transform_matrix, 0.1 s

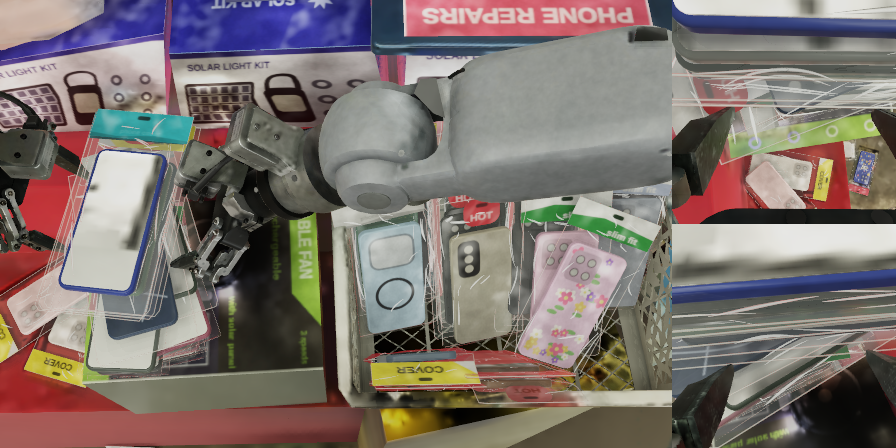R 448 166 426, 21 66 -72, 95 -31 0, 88. L 488 276 423, -14 -43 -89, -96 30 1, 88. Camera 117 62 1123, 39 -8 -92, -21 -98 0
right matrix: 0.222 0.952 0.213 0.448 0.688 -0.307 0.657 0.166 0.691 0.000 -0.723 0.426; gripper: 0.088
left matrix: -0.260 -0.955 -0.141 0.488 -0.851 0.296 -0.433 0.276 0.456 0.008 -0.890 0.423; gripper: 0.088

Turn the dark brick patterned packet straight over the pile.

right matrix: 0.119 0.985 0.125 0.443 0.700 -0.173 0.693 0.172 0.704 0.005 -0.710 0.433
left matrix: -0.147 -0.986 -0.083 0.461 -0.866 0.169 -0.471 0.271 0.478 0.003 -0.878 0.426
